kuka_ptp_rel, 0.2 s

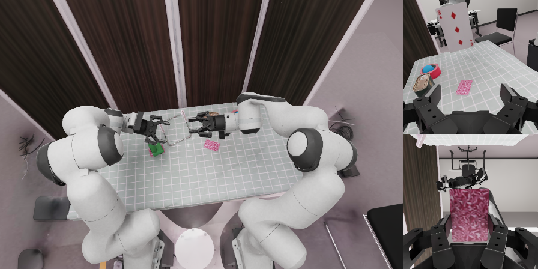R joints -52 33 57 -129 72 111 -9, 486 21 266, -8 100 0, -100 -8 0, 52. L joints 23 20 -9 -125 -61 97 112, 488 148 199, -8 -94 -33, -97 15 -19, 85. Camera -119 -16 1193, 51 -1 -86, -2 -100 0

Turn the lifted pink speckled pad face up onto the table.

R: GRIP(48.9)
L: PTP_REL {A1 1.14, A2 0.71, A3 -1.47, A4 -4.22, A5 -9.71, A6 -3.05, A7 -1.45}
L: GRIP(85.0)
